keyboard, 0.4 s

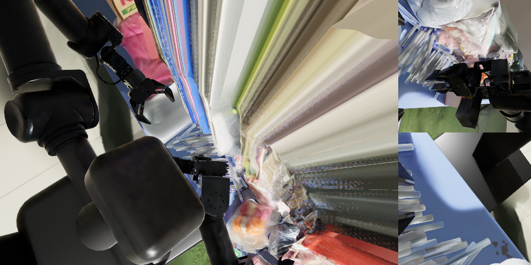R -15 1038 54, -21 98 2, 10 0 99, 35. L -115 896 225, 62 47 -63, -71 0 -71, 96. Camera 1087, 0 98 18, 100 0 0

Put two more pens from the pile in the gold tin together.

R> a3 f23 w1 q1 x35
